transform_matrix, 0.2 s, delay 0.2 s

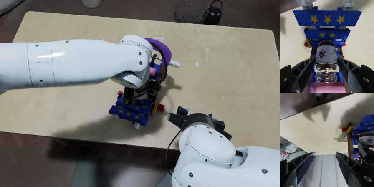R 385 -191 213, 62 -13 -77, 20 98 0, 57. L 479 -11 126, 24 -4 -97, 19 98 1, 55. Camera 181 -62 745, 41 7 -91, 17 -99 0
right matrix: -0.755 0.204 0.623 0.385 0.157 0.979 -0.131 -0.191 -0.636 -0.001 -0.771 0.213; gripper: 0.057
left matrix: -0.953 0.190 0.237 0.479 0.187 0.982 -0.038 -0.011 -0.240 0.008 -0.971 0.126; gripper: 0.055

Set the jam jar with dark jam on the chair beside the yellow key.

right matrix: -0.755 0.204 0.624 0.385 0.157 0.979 -0.131 -0.191 -0.637 -0.001 -0.771 0.214
left matrix: -0.953 0.188 0.238 0.486 0.185 0.982 -0.035 -0.011 -0.240 0.011 -0.971 0.119; gripper: 0.020
